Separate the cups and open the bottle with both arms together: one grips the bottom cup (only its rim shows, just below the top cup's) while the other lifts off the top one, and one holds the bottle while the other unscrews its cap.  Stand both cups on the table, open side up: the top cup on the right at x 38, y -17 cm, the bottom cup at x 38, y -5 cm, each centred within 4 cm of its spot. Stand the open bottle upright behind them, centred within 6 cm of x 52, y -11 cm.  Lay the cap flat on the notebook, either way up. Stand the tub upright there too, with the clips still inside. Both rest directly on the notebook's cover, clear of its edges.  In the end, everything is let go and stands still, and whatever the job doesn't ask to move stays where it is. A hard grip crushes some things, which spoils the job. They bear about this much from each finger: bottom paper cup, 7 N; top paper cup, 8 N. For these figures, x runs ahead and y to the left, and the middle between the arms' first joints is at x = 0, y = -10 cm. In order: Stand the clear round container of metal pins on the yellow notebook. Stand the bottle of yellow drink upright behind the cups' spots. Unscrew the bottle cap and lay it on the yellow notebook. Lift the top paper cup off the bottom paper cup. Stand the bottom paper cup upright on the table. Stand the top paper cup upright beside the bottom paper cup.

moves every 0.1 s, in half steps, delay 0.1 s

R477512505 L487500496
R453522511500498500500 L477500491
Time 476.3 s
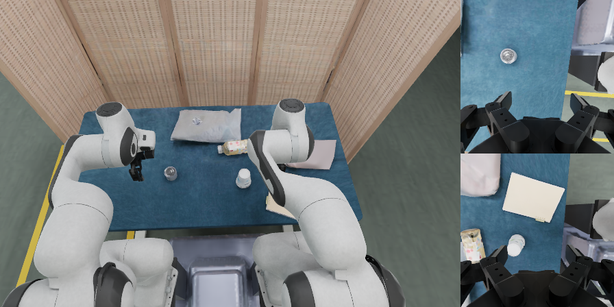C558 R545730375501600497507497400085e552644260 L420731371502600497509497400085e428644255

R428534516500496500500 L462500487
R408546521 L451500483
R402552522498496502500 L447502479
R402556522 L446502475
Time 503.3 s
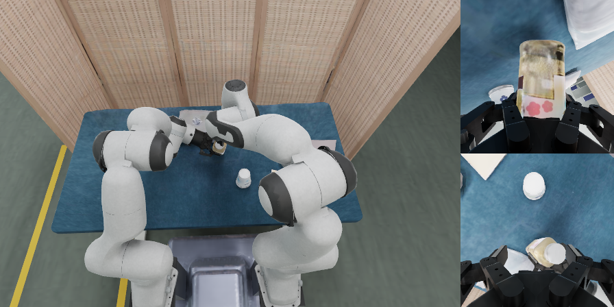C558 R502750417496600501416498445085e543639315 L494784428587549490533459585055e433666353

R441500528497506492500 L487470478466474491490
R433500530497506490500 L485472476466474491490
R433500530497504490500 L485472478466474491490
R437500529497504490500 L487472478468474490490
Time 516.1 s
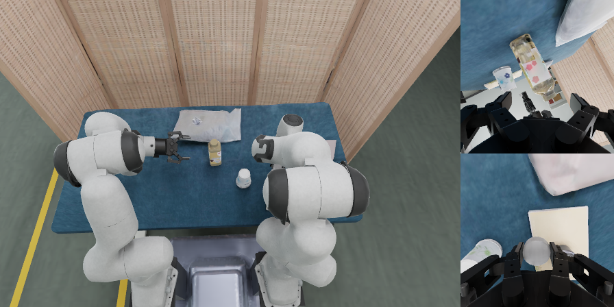C558 R558775397499600498593500464038e547637309 L458770420595527514501452588085e416656342

R570536480504542497490 L455464466538516499500
R555532486504534497490 L461472469530512500500
R547554489504528497490 L457468468534514499500
R538574495504524497490 L455466466538516499500
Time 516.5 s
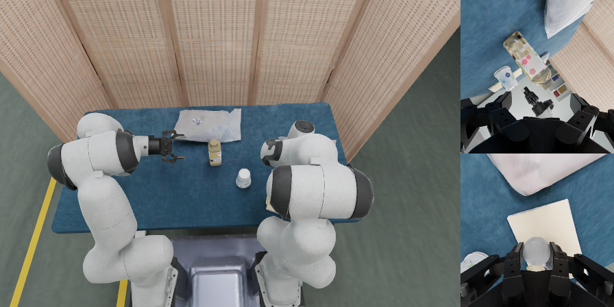C558 R567778393499600499585500447038e549638310 L453765419596524513505437577085e414655340

R524568499504516497490 L465472469530514500500
R510582503502510502490 L462470471532514500500
R503584508502506502490 L462472473532514500500
R497580510 L464474473530514500500
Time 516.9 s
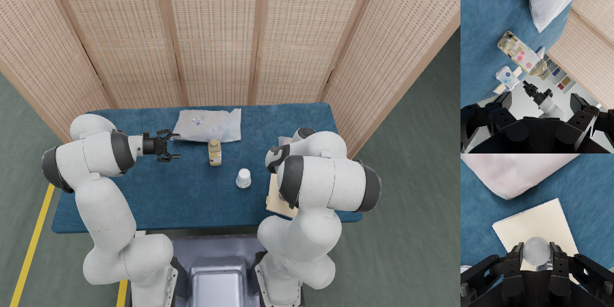C558 R572788391501600499580499441038e557639317 L448760416597519512508422563085e411654338

R496574513 L460472473532514500500
R492564515 L458472476532514500500
R491552519 L460472477530514500500
R491538521 L467480480522510501500
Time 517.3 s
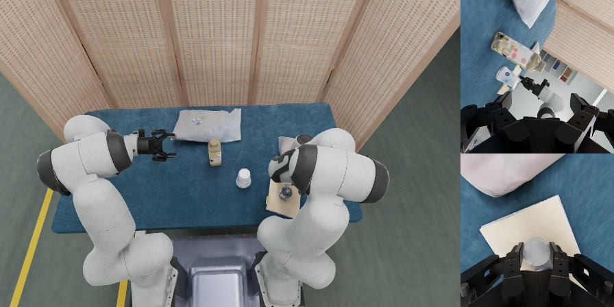C558 R572796390500600498580499440038e564642324 L444755414598516511509413548085e410653337

R491530521 L471484482518510501500
R493524521 L475488483516510502500
R493522521 L475488481516510502500
R493522519 L475488483516510502500
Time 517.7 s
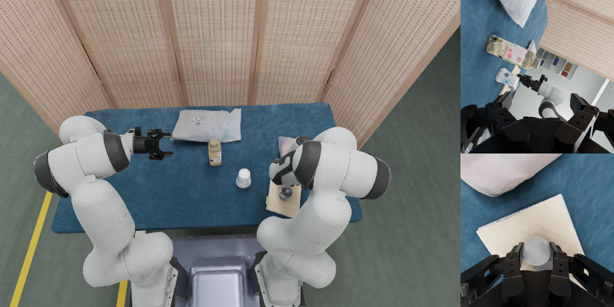C558 R572798390500600498580499440038e566644326 L442753414598515510510409540085e409653336

R493522519 L473488482516510502500
R492524517 L473488482514510502500
R494520517 L477492483510508501500
R494518517 L482496484504506501500
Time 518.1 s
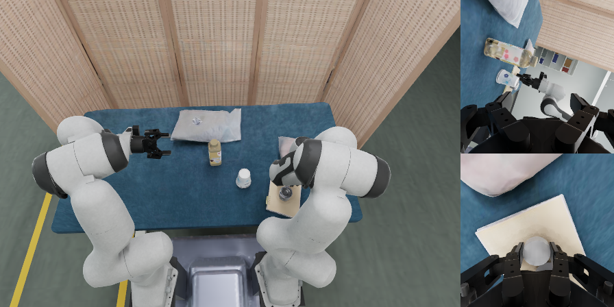C558 R572800390500600498580499440038e567644328 L439751413599513509510405530085e408653336

R494516517 L486500486500506502500
R494514517 L488502486498506502500
R494514517 L488502486498506502500
R494512517 L488502488498506502500
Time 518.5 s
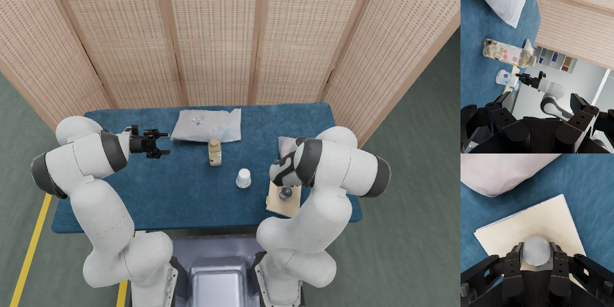C558 R572800391500600499580499440038e567645329 L439751412599513508510405530085e408653336

R494512515 L488500490
R495510511 L491500493
R497506506 L495500497
hold
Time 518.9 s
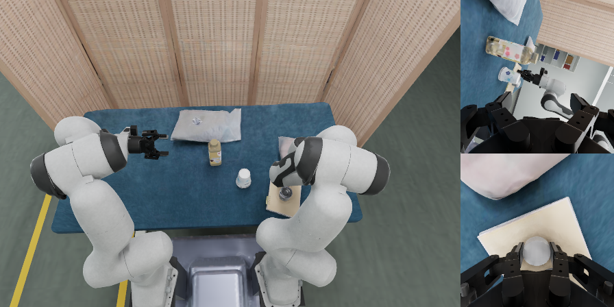C558 R571802393500600500580500440038e568646330 L437751411599514506511405529085e407653335

hold
R502496498
R502496498
R502496498
R502496498
R502496498
R502496498
R502496498
R502496498
R502496498500500500525 L490490497516504500500
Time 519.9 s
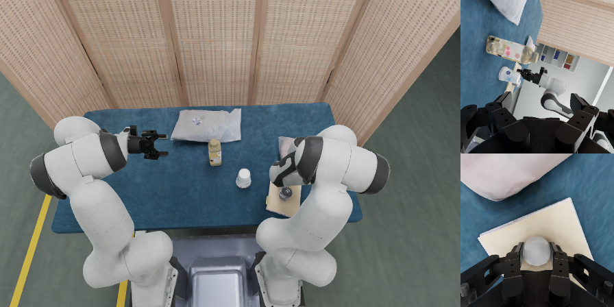C558 R571802393500600500580500439038e568646331 L437751411599514506512405530085e407653335

R502496498500500500525 L479478495532506500500
R501472496501506494525 L468472490546510500500
R501448496505514489517 L460468487555510500500
R497422494506522483508 L460468485555508500500
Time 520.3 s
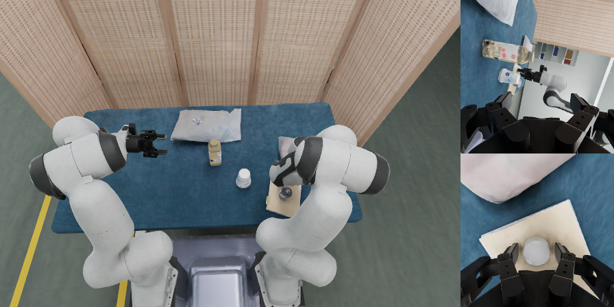C558 R572801394501600501579500438058e567646329 L436748411599513504512402516085e406653335

R492402489507528477500 L464470487553506501500
R488406486505526477500 L472476488545506502500
R471410482506530473523 L474476489547506502500
R457420482508536471523 L474476487551506503500
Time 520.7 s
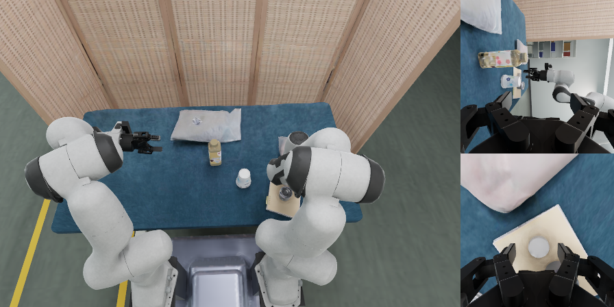C558 R571788395511599505569496428065e557640319 L431744409599512503512401491085e405652333

R435440481510540468520 L472474488557506502500
R417456483510540468512 L470472486559506502500
R435476485507530477500 L476478489545504502500
R434484487507530477500 L476480489545504502500
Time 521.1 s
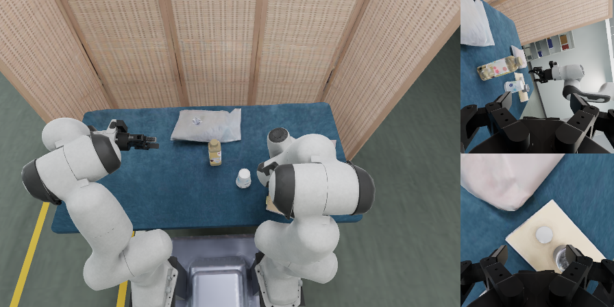C558 R562780395525597507556492417085e549638311 L428742409599512503512406469085e404651332

R432486491507534475500 L476478487547504502500
R449490493505528479500 L480482489538504501500
R434486503507528479500 L476480489543504502500
R426482508509532477500 L474478487547504502500
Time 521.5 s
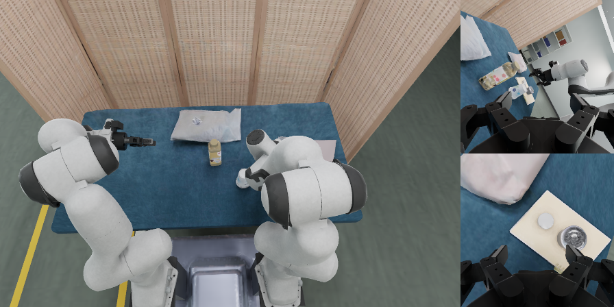C558 R552779393536593506542490410085e545637309 L425739408599512503512414451085e404650330

R441486508505526481500 L478482489539504503500
R427488510507528479500 L476480489543504502500
R419492509507532477500 L476478489547504502500
R432498507503526481500 L481482491539504503500
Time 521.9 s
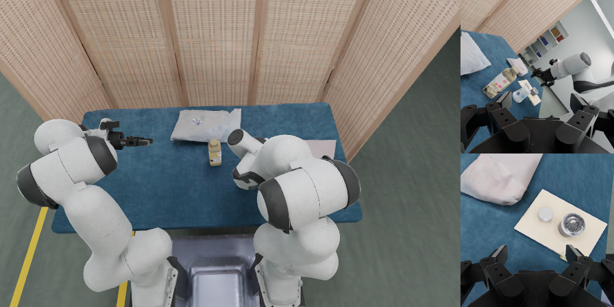C558 R544775393547588506528491404085e543638310 L423737407599512503511424436085e403650329

R419502509503530481500 L476480489543504502500
R414504508505534479500 L474476487549506503500
R408508507507540475500 L472474486557506502500
R400514508507540475500 L470472486557506502500
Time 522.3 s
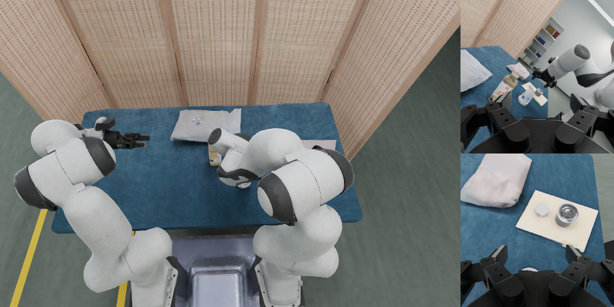C558 R534772393558582503512494401085e542640317 L420734406599512503510439421085e403649328

R422520507503530481500 L476478489545504502500
R430526506502528484500 L478480489541504502500
R442528504502528484500 L481482491539504503500
R448524503502528484500 L482484490538504501500
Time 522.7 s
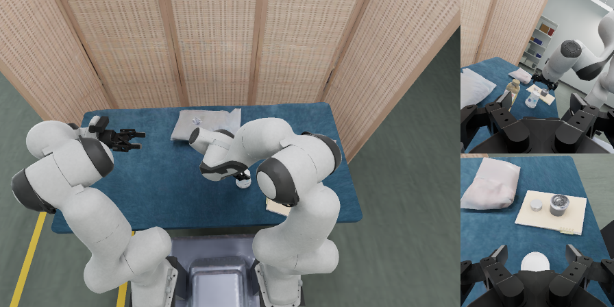C558 R523773393566575497495500400085e542645330 L416731405599512503508459409085e402649326

R456522504500522486500 L484486490531504502500
R470520504497514490500 L482486490535504501500
R482516504495508495500 L481484491536504501500
R490514503495504497500 L480482489538504501500
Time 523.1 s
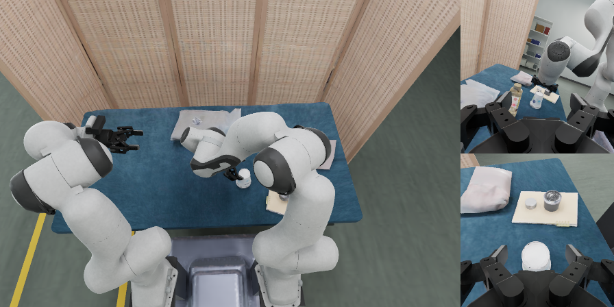C558 R518774393569572493487502401085e541649338 L415729404599511503506471404085e402648326

R494510501 L484486490529502502500
R494508499 L484486490529502502500
R492506499 L485486492531502502500
R492506499 L482484490535504501500
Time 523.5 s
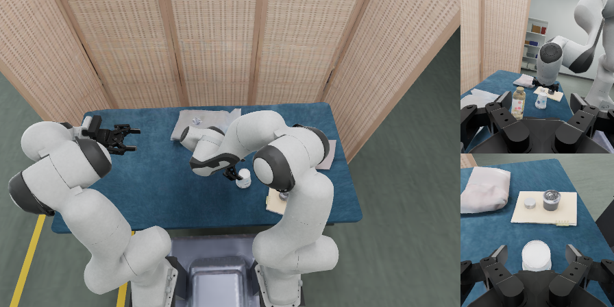C558 R518775394570571491486501401085e540650340 L413727404599511503505484401085e401648325

R496504501 L482484490533504501500
L487488492524502501500
L491492493516502502500
L495494495510500501500
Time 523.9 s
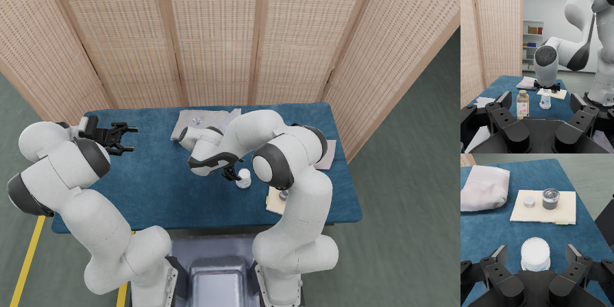C558 R517776394570570490486500401085e540651341 L411726403599511503504496400085e401648324

L497496494508500501500
L497496494506500501500
L497496494506500501500
L497496494
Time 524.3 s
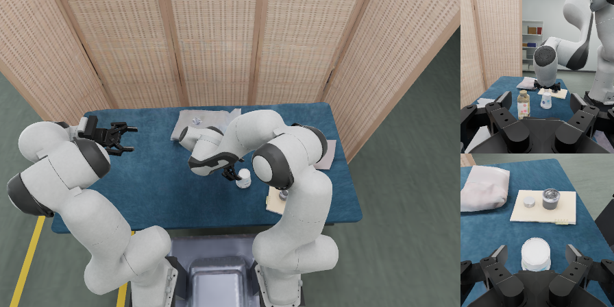C558 R517776394570570490486500401085e540651341 L411726403599511503503498400085e401648324

L497498496
hold
hold
hold
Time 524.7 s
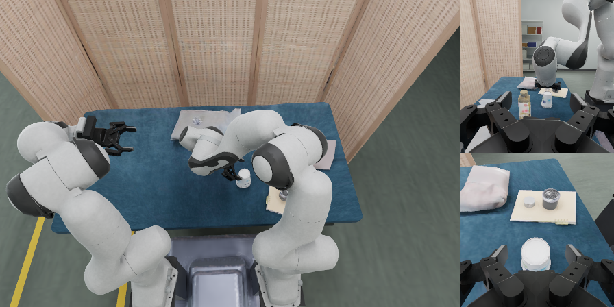C558 R517776394570570490486500401085e540651341 L410725403599512503503500400085e401648324

L504502497
L504502497
hold
hold
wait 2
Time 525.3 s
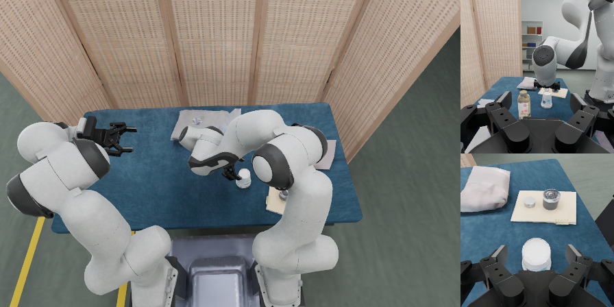C558 R517775394570570490486500401085e540651341 L411725402599512503503500400085e401648324

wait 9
R508516499
R518530499
R530550498
R538562501
R538568501
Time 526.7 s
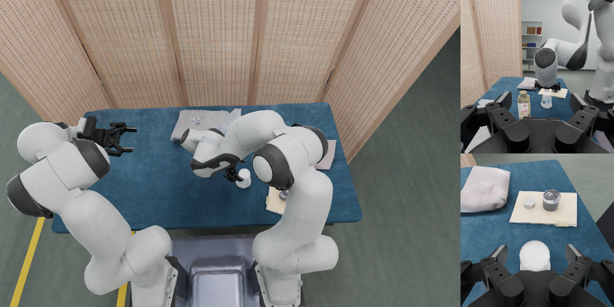C558 R520778393571570491487500401085e540651341 L411725402599512503503500400085e401648323

R525556503
R518550501500504502483
R513544504502504502483
R511542505503504504486
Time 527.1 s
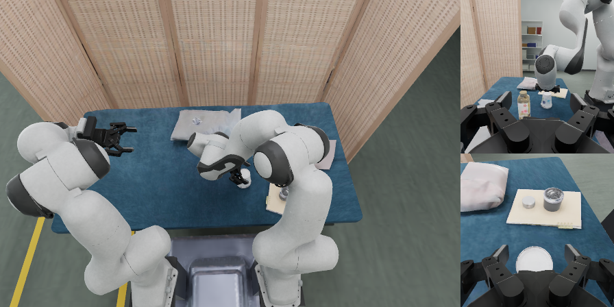C558 R525784393571570490487499401077e542652343 L411725402599512503503500400085e401648323

R511540505503504504495
R509540505
R509538505
R509538505
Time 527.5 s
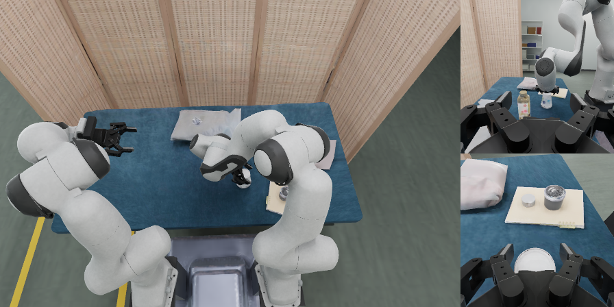C558 R527787393571570490487499401068e542653345 L411725402599512503503500400085e401648323

R508538503
R506532503
R503526504
R501522504
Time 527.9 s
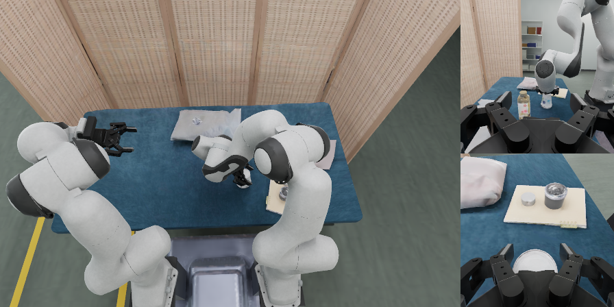C558 R528789392571570490487499401068e543654346 L411725402599512503503500400085e401648323

R499520506
R499520506
R499518504
R498514502
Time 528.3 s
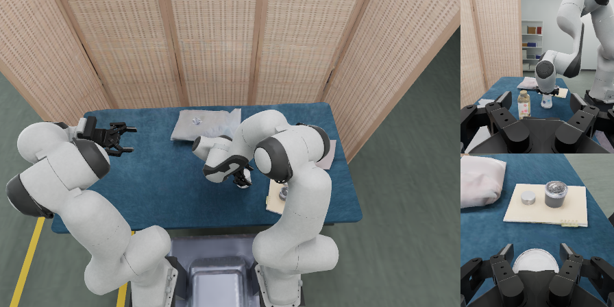C558 R528790393570571490487500401068e543655347 L411725402599512503503500400085e401648323

R499508504
R497502505
R497498506
R497496506
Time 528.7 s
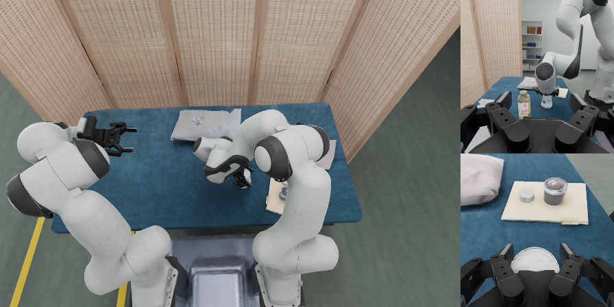C558 R528792392570571490486500401068e543656348 L411725402599512503503500400085e401648323

R499496504
hold
hold
hold
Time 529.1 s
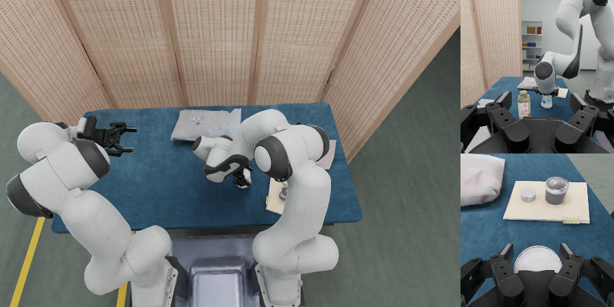C558 R528792393570571490486500401068e543656348 L411725402599512503503500400085e401648323

R500498498500500498484
R502498498500500498484
R500498498500500498486
hold
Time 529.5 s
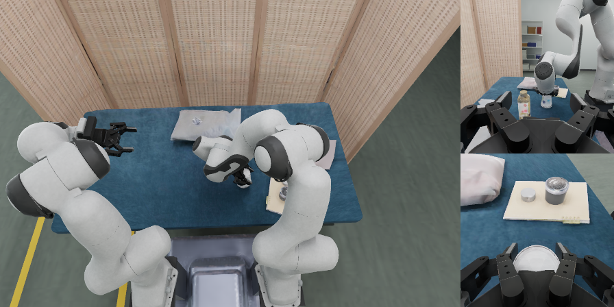C558 R528792393570571490486500401054e543656348 L411725402599512503503500400085e401648323

hold
hold
hold
hold
hold
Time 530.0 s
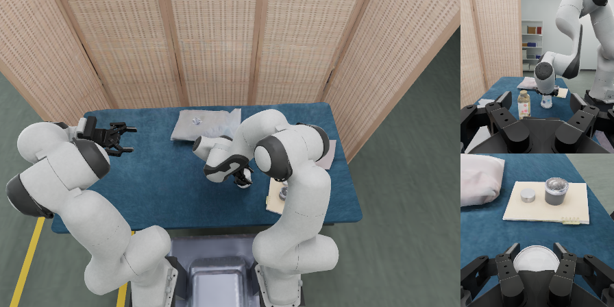C558 R528792393570571490486500401051e543656348 L411725402599512503503500400085e401648323

hold
hold
hold
hold
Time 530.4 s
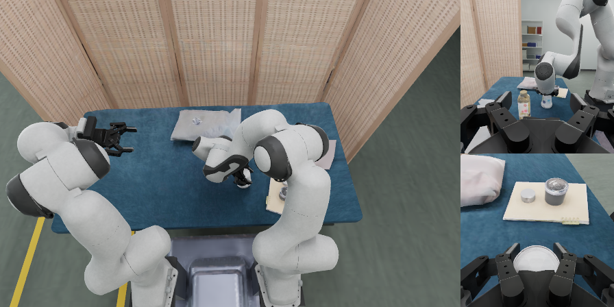C558 R528791393570570490486500401051e542656348 L411725402599512503503500400085e401648323

R498492500500498500500
R496484499
R477478495500492500500
R460474489500488500500
R437474483500484500500
R422476479498482500500
R416480475498484500500
